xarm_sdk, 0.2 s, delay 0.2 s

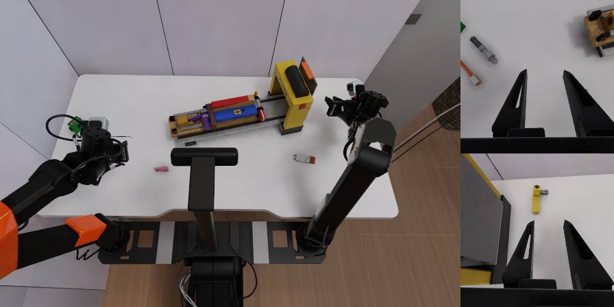R 450 -419 109, 87 26 -41, 18 -96 -24, 32. L 224 275 180, 76 -2 -65, -1 -100 3, 40. Camera -178 -37 896, 46 -2 -89, -1 -100 2
right.set_servo_cartesian([450.3, -419.4, 108.6, -149.8, -61.9, -16.6])
right.set_gripper_position(280)
left.set_servo_cartesian([223.8, 274.8, 180.5, 177.5, -49.5, 1.6])
left.set_gripper_position(349)

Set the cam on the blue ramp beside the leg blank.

right.set_servo_cartesian([494.5, -409.2, 71.7, -147.0, -58.2, -17.8])
right.set_gripper_position(270)
left.set_servo_cartesian([223.2, 275.1, 180.6, 177.5, -49.5, 1.6])
left.set_gripper_position(355)
